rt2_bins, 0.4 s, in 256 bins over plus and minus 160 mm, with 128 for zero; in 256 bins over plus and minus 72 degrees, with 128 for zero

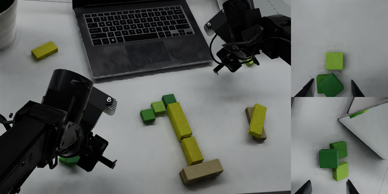R 565 -204 60, 52 -34 -79, 44 -69 58, 40. L 299 183 65, 35 -23 -91, -55 -83 0, 41. Camera -8 200 708, 54 -19 -82, -7 -98 19

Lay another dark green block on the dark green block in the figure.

0 132 128 126 128 128 128 141 128 128 128 128 128 128 133
